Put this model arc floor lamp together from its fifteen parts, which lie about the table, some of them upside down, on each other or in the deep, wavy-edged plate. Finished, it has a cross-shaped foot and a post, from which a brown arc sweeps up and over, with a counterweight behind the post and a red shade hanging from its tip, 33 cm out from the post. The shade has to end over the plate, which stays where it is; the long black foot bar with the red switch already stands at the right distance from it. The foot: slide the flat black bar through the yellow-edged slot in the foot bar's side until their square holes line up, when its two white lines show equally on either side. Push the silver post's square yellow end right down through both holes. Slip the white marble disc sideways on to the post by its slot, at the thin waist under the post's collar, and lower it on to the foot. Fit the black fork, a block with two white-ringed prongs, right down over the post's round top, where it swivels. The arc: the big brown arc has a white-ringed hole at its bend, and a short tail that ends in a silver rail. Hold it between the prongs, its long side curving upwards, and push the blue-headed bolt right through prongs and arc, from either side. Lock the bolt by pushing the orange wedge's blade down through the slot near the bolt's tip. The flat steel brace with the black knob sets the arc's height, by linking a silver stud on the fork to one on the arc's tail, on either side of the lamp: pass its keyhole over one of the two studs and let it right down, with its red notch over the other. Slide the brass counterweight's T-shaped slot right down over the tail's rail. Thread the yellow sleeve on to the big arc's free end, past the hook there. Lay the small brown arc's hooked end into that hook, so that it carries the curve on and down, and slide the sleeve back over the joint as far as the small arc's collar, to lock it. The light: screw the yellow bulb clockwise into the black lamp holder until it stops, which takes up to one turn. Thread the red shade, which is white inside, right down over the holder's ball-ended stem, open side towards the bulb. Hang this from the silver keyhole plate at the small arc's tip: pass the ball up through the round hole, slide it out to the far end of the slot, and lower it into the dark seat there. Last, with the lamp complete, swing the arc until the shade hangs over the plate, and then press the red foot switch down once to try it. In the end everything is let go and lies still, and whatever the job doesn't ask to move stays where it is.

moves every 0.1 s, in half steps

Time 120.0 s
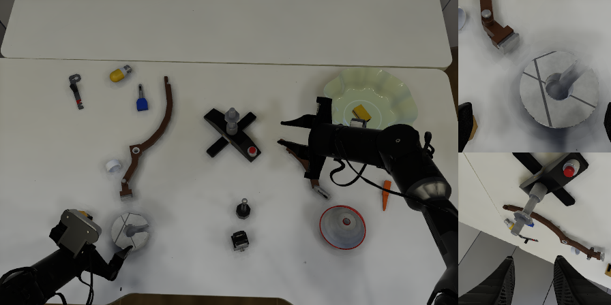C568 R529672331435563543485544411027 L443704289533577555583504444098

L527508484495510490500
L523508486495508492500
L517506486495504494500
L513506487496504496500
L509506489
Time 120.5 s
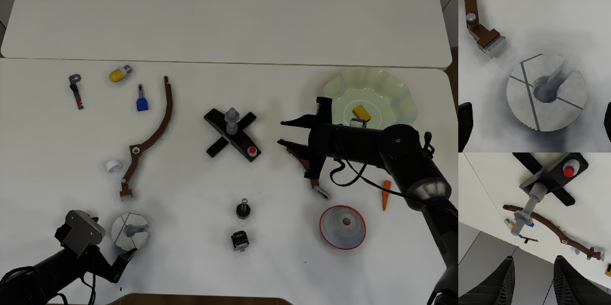C568 R529672331435563543485544411027 L446704289536577553581502442098

L507506489
L507506489
L507506491
L505504494
L504502498
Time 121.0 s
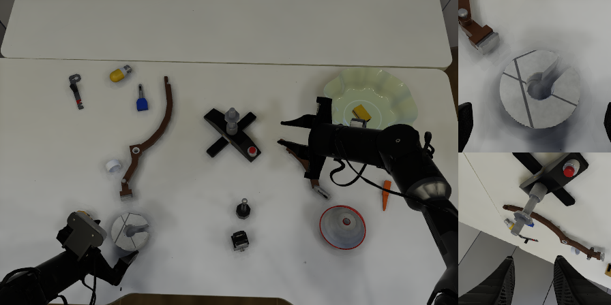C568 R529672331435563543485544411027 L447705287538577552581500441098

hold
hold
hold
hold
L503508506
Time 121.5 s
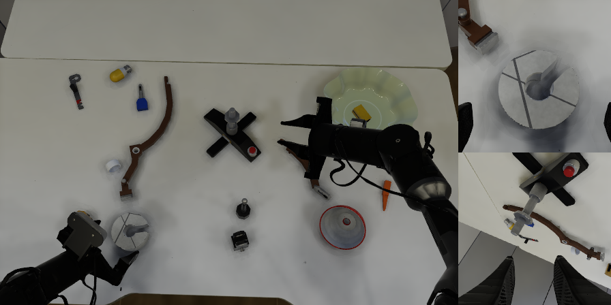C568 R529672331435563543485544411027 L447705287538577551581500441098

L509514511502498500500
L514522519
L514526523
L508518519
L508514519
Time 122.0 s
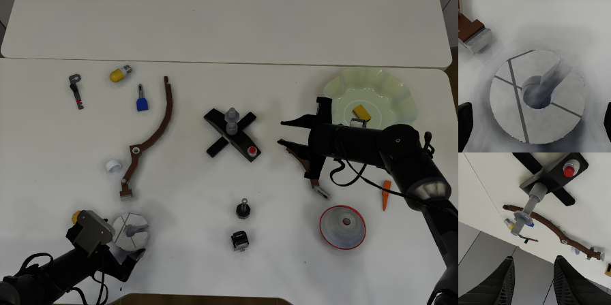C568 R529672331435563543485544411027 L449711289537578551581499442098

L510510521
L510510521
L510508521
L510508519
L510508519
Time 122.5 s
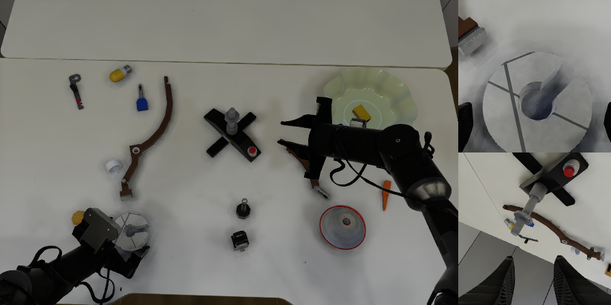C568 R529672331435563543485544411027 L450714291537578551581499442098

L510508521
L510504519
L507498515
L503496512
L503496510
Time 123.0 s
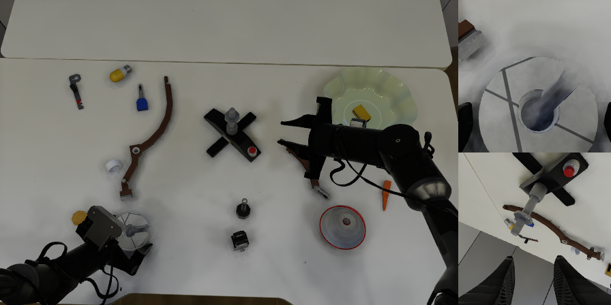C568 R529672331435563543485544411027 L451715292537577551581499442098

L503496508
L503494510
L501496508
L500496504
hold
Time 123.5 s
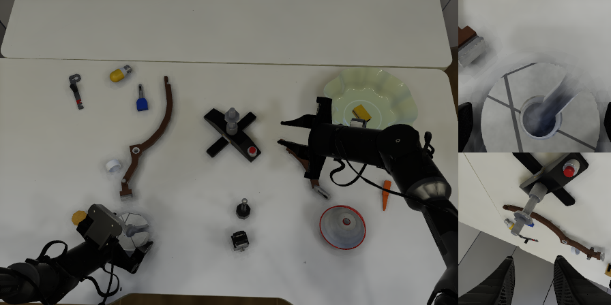C568 R529672331435563543485544411027 L452715293537577552581500442098

hold
L500498500502500500460
L500500500502500500460
L500500500502500500460
L500500500500500500460
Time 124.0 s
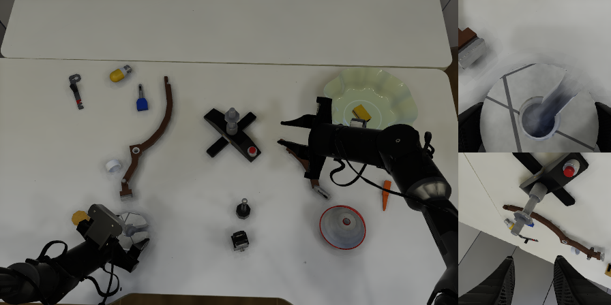C568 R529672331435563543485544411027 L452715294537577552581500441078

L500500500500500498460
L500500500500500498460
L502490498
L502480498
L500460498
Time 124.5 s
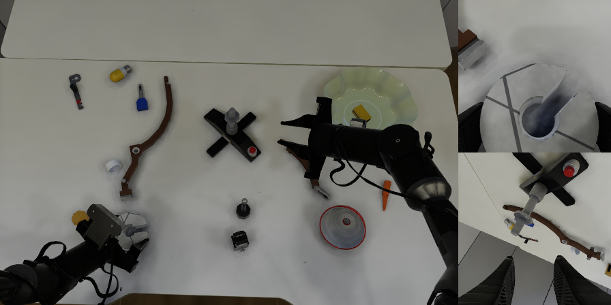C568 R529672331435563543485544411027 L452714293538576552581500441078

L500442500
L500456504
L499474508
L499486510
L499488510
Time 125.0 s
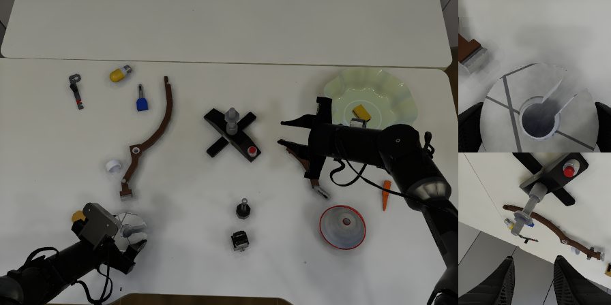C568 R529672331435563543485544411027 L452708292538577551581499441078

L499488512
L499488512
L501492510
L501494506
hold
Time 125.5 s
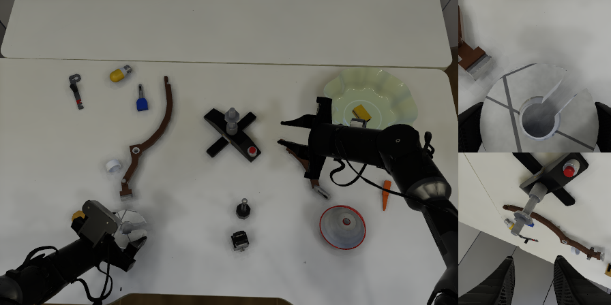C568 R529672331435563543485544411027 L452707293538576552581500441078

hold
hold
hold
L512492525498496500490
L525482552498490500490
L532476566496488500490
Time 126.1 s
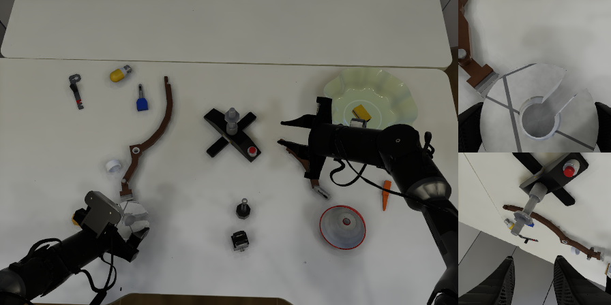C568 R529672331435563543485544411027 L454704299536576554582501443078

L536480567494486503490
L536484565490482503490
L537488561490484503490
L539488561490480501490
L545488560492480503490
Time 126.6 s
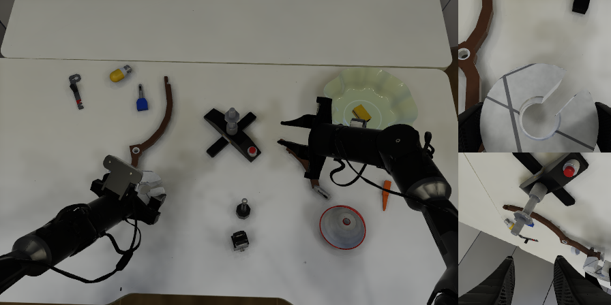C568 R529672331435563543485544411027 L462699314529578555588500453078

L545490558492480503490
L549490556494478503490
L551492556496476504490
L551494552496476504490
L555494551498474504490
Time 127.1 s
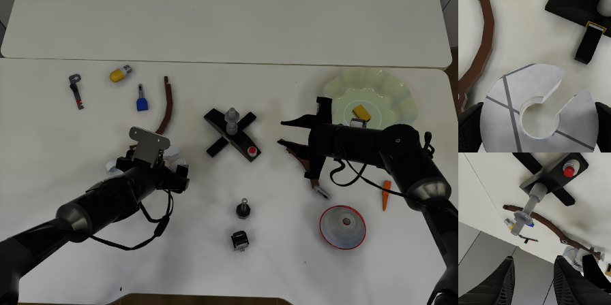C568 R529672331435563543485544411027 L473696327520580557595499468078

L560496549500470504490
L558496545500470502490
L562496541502468502490
L559498535504470502490
L555500529504472502490
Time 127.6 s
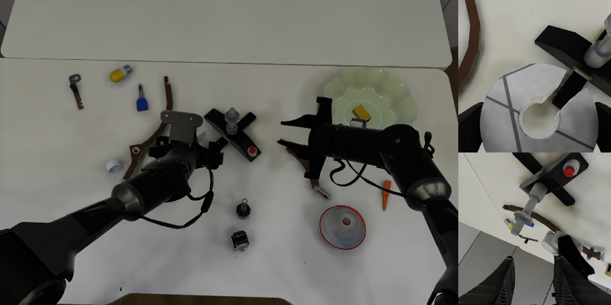C568 R529672331435563543485544411027 L487695337508579561599499488078

L531502515504482504490
L521506514502488504490
L517510515502490504490
L519510516502492504490
L519510512502494504490
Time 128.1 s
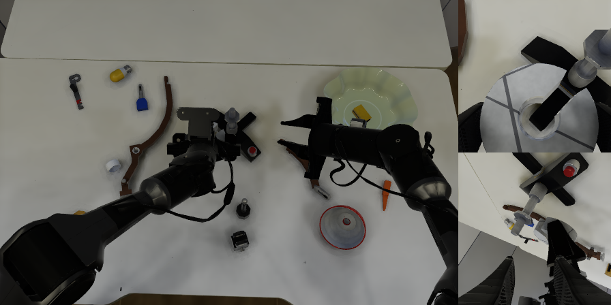C568 R529672331435563543485544411027 L493697340504578563600498497078

L515508511502496504490
L513506509502496504490
L511504509503496506490
L511504509501496506490
L511504507
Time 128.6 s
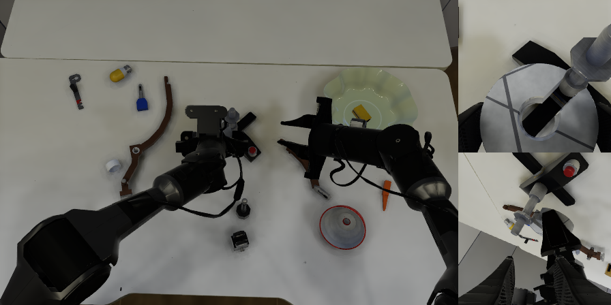C568 R529672331435563543485544411027 L496699342502577564600498499078

L506504503
hold
hold
hold
hold
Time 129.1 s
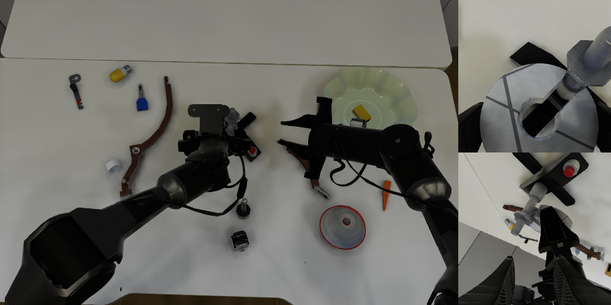C568 R529672331435563543485544411027 L497699343501577564600498500078

hold
hold
hold
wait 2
L498498504
L499498508502500498490
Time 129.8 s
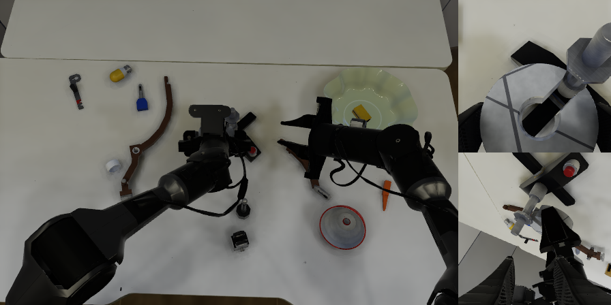C568 R529672331435563543485544411027 L497699343500577564600500500078

L501498512
L501498514502502498490
L499498512
L497500508
L497500506
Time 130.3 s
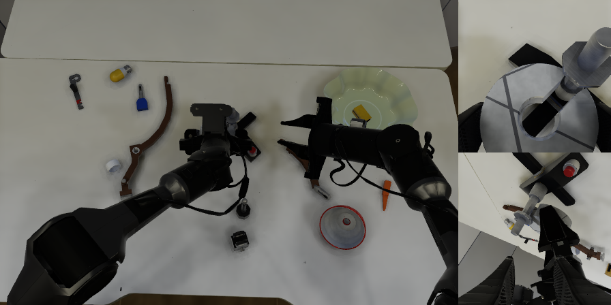C568 R529672331435563543485544411027 L498699344501577564600500499078

L497500506
L497500506
L499500506
hold
hold
hold
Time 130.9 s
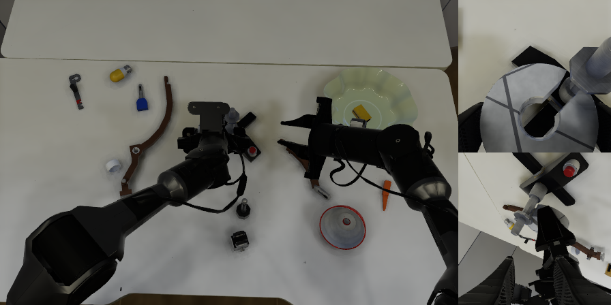C568 R529672331435563543485544411027 L497699345500577564600500500078

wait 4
L502498498
L502498496
L502498496
L502498496
L502498496
L502498496
L502498496
hold
hold
hold
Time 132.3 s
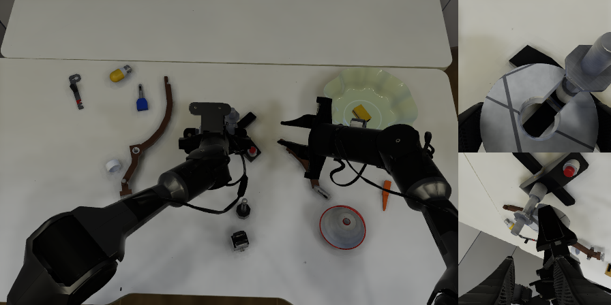C568 R529672331435563543485544411027 L497699344501577564600499499078

hold
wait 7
L502502504
L505502506
L509500509
L511502511
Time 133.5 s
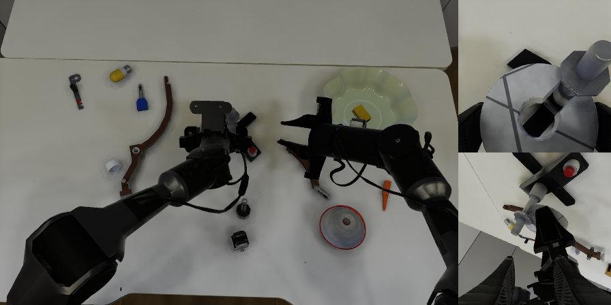C568 R529672331435563543485544411027 L498698345502576565600499498078

L511506509
L509510507
L509510507
L509510507
L511510509
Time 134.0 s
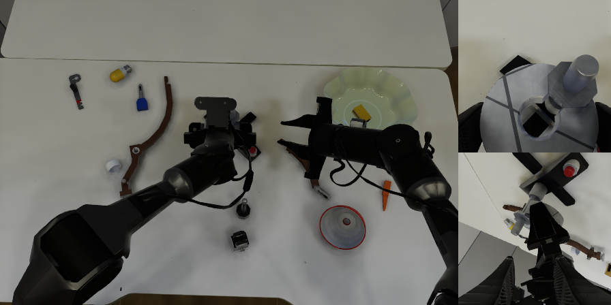C568 R529672331435563543485544411027 L500698347502576565600499498078

L513508513
L515508515
L515508515
L515508515
L515508515
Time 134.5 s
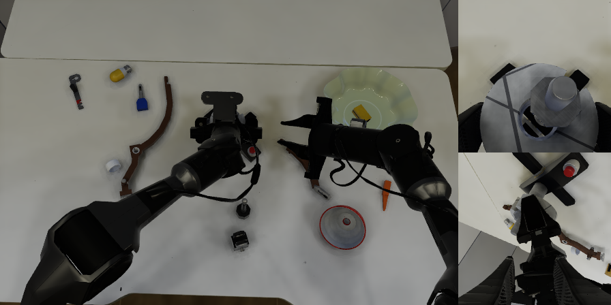C568 R529672331435563543485544411027 L504698350502576565600499498078

L517508515
L517508515
L511512511
L506516505
L502520502
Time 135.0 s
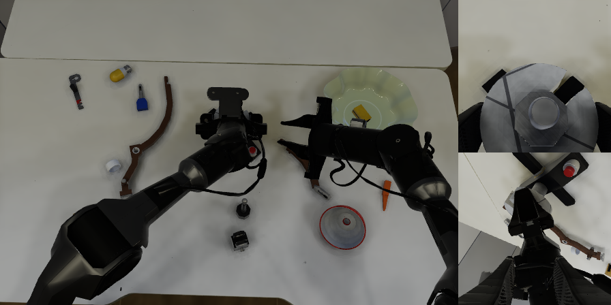C568 R529672331435563543485544411027 L506698352501576565600500499078

L502522500
L502522502
L502522502
L502522502
L502524502
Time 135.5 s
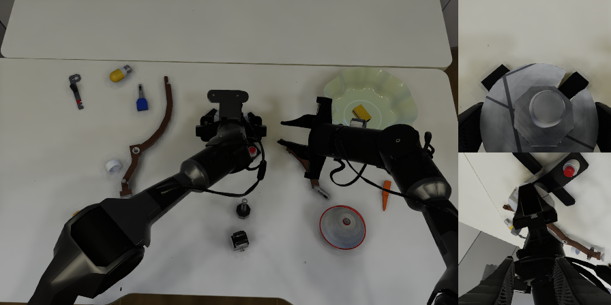C568 R529672331435563543485544411027 L505701352500577564600500499078

L504526502
L504528504
L504528504
L502530502
L500530502
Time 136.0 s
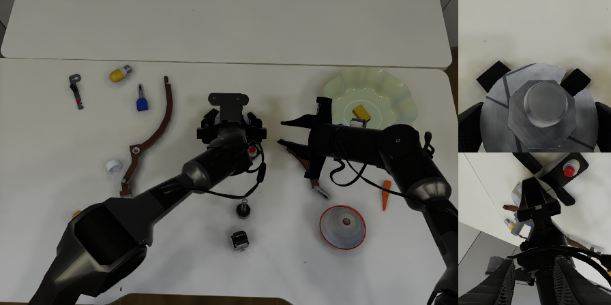C568 R529672331435563543485544411027 L506704352500577564600500499078

L502528502
L502522504
L502518502
L500514502
L500512502
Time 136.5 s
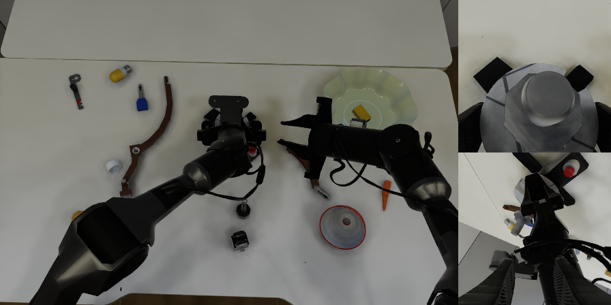C568 R529672331435563543485544411027 L506706352500577564600500499078

L502510502
L500510504
L500508504
L500506502
hold
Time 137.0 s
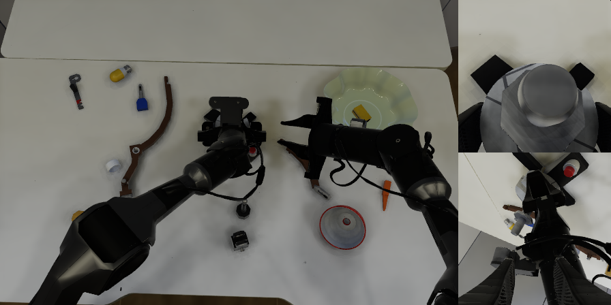C568 R529672331435563543485544411027 L506707352501577564600500499078

hold
hold
L500500502500500500514
L500500502500500500514
L500500502500500500511
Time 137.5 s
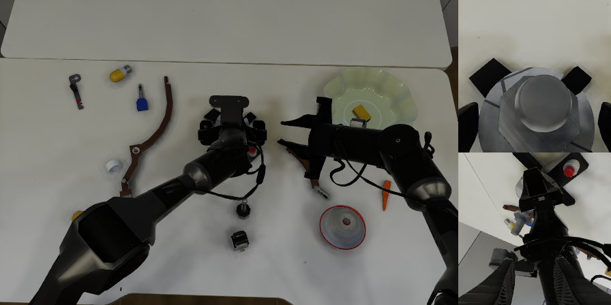C568 R529672331435563543485544411027 L507706353502576565600499499089

L498504498
L496506496
L496506496
L496506496
L496506496
L496506496
L496506498
L498504498
L498504498
L498504498
L498504498
hold
R509496493505496494500 L498480478
R521494484509492487500 L497456460
R528492479512490481500 L500440448
R532492475514488477500 L505432437504496498500
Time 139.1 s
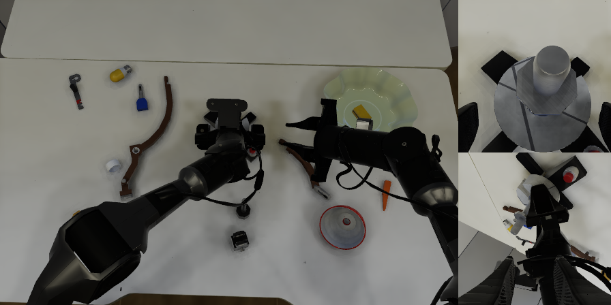C568 R532671329438565544490549413027 L505701347501577564600500499090

R532492473516486477500 L502438430504492500500
R530492473514486477500 L498446432504490500500
R530492473514486477500 L502454428502492500468
R530494471514484477500 L505458423502494500468
R530496471514484477500 L508464425502496500481
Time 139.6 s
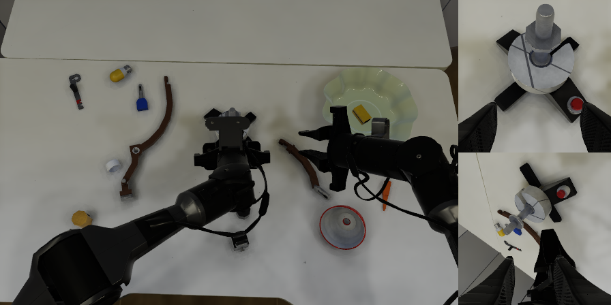C568 R538668324444569545506558419027 L505692332498577564600500504060

R530496471512484477500 L511470421500498500500
R529496469512486475500 L513476419498498498500
R529496469512486477500 L515480418
R529496469512484475500 L515488414494498499500
R531496469512484475500 L516494410492498497500
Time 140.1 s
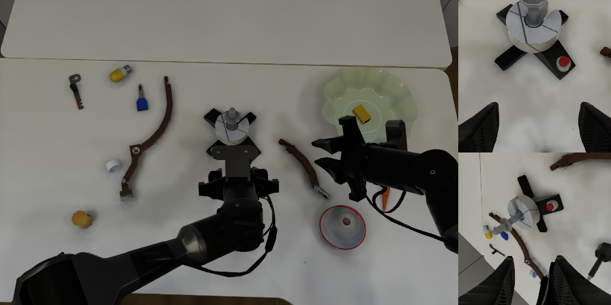C568 R545666319451573547522563426027 L508688316497578563600500504058

R529498469510484475500 L515498414492498497500
R531498467510484475500 L513506413490496497500
R531500467510484475500 L512512411490494497500
R531500467510484475500 L511514415488492497500
R520502478505488484500 L507522417488488499500
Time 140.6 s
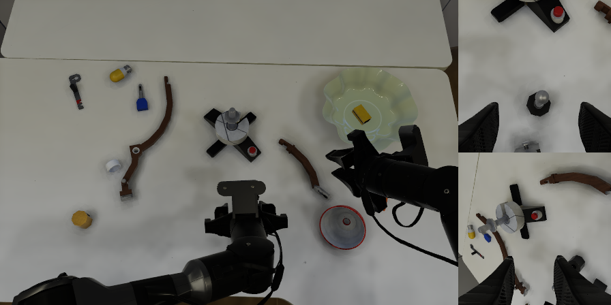C568 R550665313457576549538564433027 L511690300497582558600499506058

R511502487501492490500 L504526425488484499500
R503504494500496496500 L500528434490484499500
R502504496 L499530446492486501500
R502504496 L498532456492484503500
R502502496 L497530464494484503500
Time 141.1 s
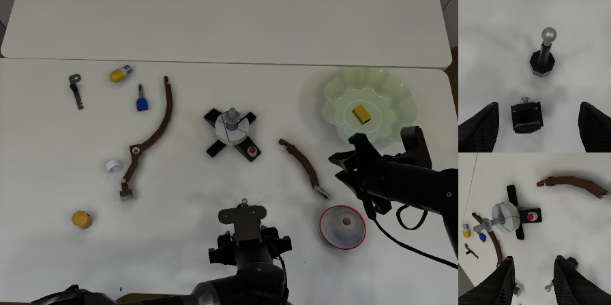C568 R551665312458577548542564435027 L512695288493585551599499516058

R500502498 L495526470496484502500
L500518476498486500500
L500516480498488500500
L500514482498490500500
L502514482498490500500
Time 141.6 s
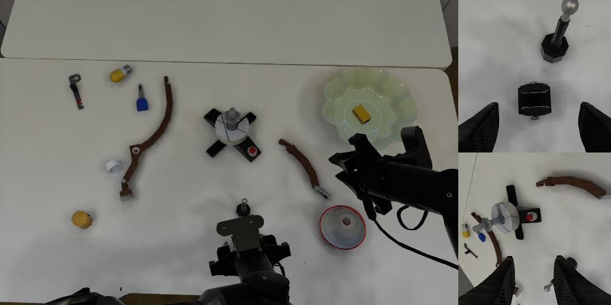C568 R552665312458577548542563435027 L511699284488586549597500524058

L502514482498490502500
L503512484498492502500
L501506488
L501504492
L501502494
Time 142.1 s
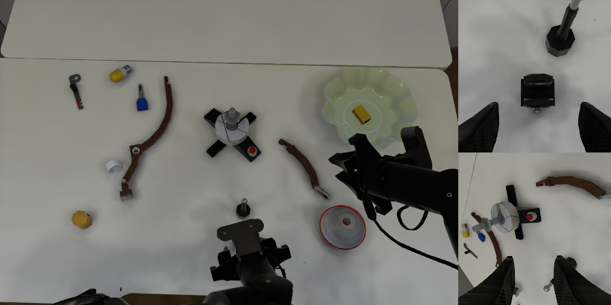C568 R552665312458577548542563435027 L511700282486587548596500528058

L503502494
L503502494
L502502496
hold
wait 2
L497516512
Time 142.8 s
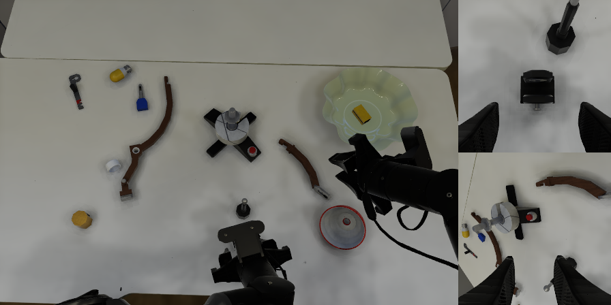C568 R552665312458577548542563435027 L511701282485587548596501528058

L496528520
L496528522
L496530524
L496528524
L496528522
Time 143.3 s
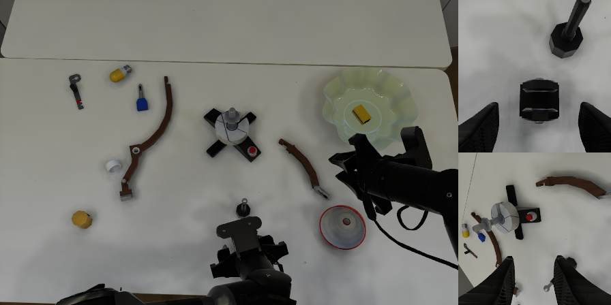C568 R552665312458577548542563435027 L510706284484587547596502529058

L498526520
L498520518
L500518518
L499518516
L497518516
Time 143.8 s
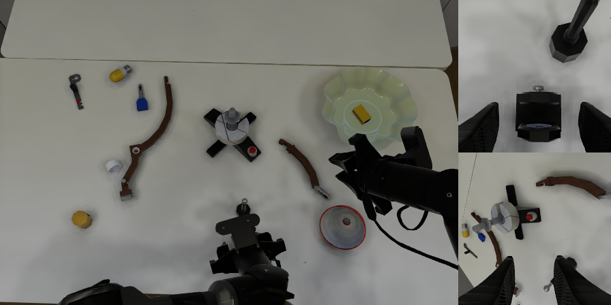C568 R552665312458577548542563435027 L510709286484587547596501529058

L497516514
L499512512
L499508510
L499504510
L499504508
L499504508
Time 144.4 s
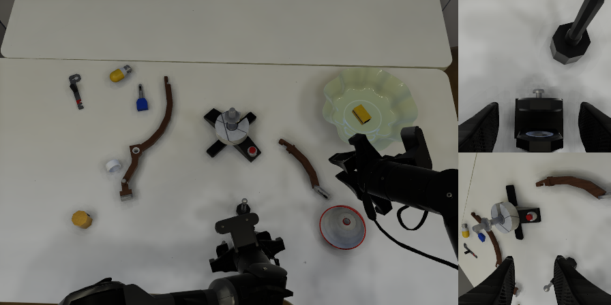C568 R552665312458577548542563435027 L509711287484587547596501529058

L499504508
L501502506
L500500504
hold
hold
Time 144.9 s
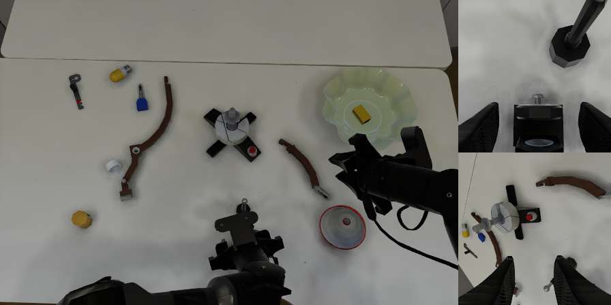C568 R552665312458577548542563435027 L509711288485587548596501528058

hold
hold
hold
L502498500502502500460
L502498500502502500460
L502500500500500500460
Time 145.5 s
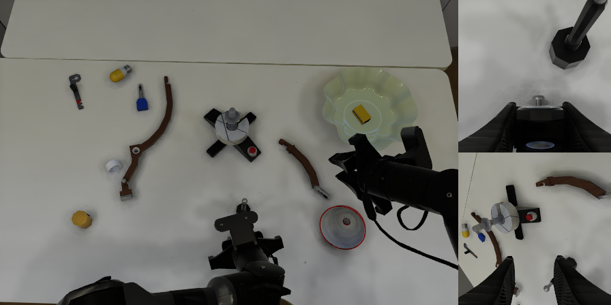C568 R552665312458577548542563435027 L509711288485586548596501528032

L502498498500500500469
L502498498500500500469
L502500498500500500469
L500490498
L500478498
L500458498
L498438498
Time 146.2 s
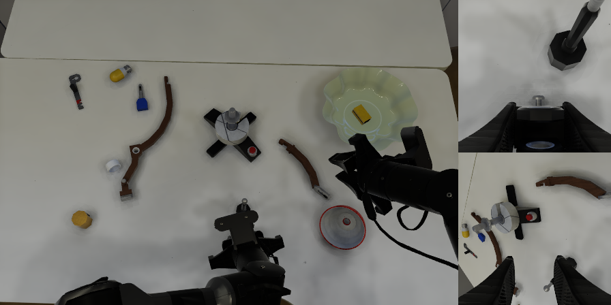C568 R552665312458577548542563435027 L509708289486586548596500528032

L498448496
L498468496
L498486496
L498492498
L498492498
